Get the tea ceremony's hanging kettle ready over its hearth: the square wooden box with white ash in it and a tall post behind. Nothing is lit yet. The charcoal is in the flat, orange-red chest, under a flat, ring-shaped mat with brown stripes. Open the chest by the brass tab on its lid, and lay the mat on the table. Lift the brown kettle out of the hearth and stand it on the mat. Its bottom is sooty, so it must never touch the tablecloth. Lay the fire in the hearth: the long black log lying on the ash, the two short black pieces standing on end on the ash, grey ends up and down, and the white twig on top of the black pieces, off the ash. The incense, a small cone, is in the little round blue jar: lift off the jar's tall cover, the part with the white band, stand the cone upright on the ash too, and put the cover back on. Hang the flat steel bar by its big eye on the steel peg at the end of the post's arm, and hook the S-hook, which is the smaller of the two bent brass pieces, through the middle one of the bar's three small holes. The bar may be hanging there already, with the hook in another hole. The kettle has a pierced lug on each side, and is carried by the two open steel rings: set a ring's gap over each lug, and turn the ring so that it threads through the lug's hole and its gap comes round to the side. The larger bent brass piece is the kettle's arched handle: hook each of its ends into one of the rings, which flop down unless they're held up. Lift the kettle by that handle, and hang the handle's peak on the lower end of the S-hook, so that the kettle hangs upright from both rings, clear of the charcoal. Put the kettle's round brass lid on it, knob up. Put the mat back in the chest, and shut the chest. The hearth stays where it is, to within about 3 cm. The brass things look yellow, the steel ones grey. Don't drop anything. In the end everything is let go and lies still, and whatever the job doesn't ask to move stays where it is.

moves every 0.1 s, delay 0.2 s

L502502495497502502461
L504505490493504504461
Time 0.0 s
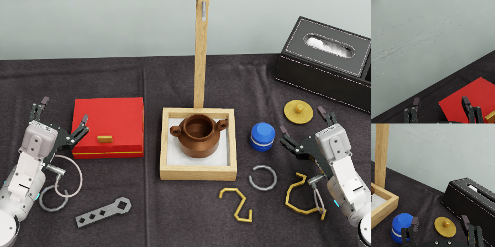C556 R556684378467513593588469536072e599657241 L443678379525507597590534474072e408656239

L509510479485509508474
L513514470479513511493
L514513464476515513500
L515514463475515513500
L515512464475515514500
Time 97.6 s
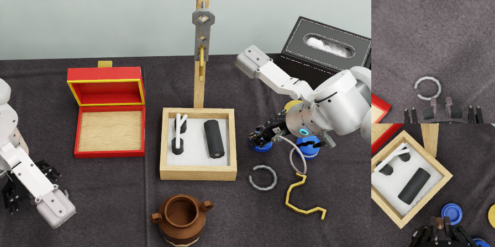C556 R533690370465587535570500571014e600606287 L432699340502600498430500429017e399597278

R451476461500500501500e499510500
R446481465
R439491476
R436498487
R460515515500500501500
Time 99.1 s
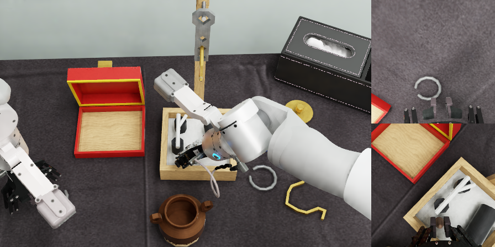C556 R500700366464586536571500570014e582617294 L432699340502600498430500429017e399597278

hold
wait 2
R499500500500500500514
R499500500500500500509
R499500500500500500506
hold
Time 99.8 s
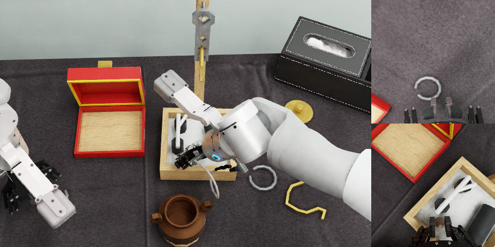C556 R500700366464586536571500570020e582617294 L432699340502600498430500429017e399597278

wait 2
R501495501
R500492500
R500483501
R501478501
R501480503
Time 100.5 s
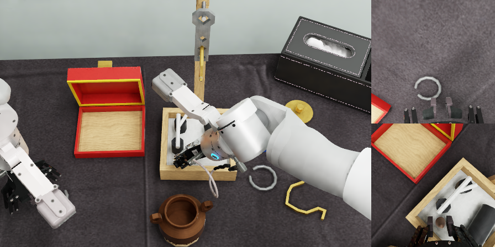C556 R499698365464586535571501571023e582616294 L432699340502600498430500429017e399597278

R502486502
R502493501
R501497501
hold
hold
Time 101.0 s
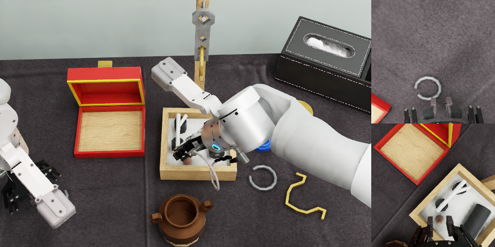C556 R499692365464586536571500571023e583613294 L432699340502600498430500429017e399597278

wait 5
R499497492500500500539
R498495484500500500539
R496490464500499501527
R496486449500499500509
R519490455
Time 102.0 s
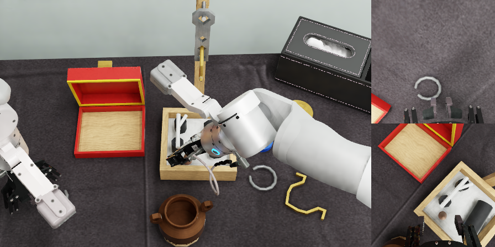C556 R499690361464586536571500570056e587613292 L432699340502600498430500429017e399597278

R543495468
R564501489
R566505498e542495465
R568506506500500500500e535495466
R567508507
